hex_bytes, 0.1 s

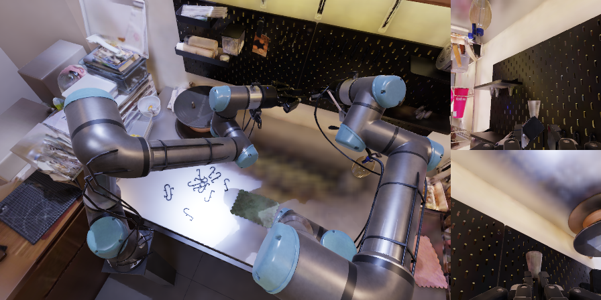R 319 615 660, -23 67 71, -95 0 -31, 10. L 260 611 641, 93 23 30, -30 0 95, 31. Camera 1038, 0 83 56, 100 0 0

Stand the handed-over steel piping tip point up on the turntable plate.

800800800800800800FF882580283A800800800A82
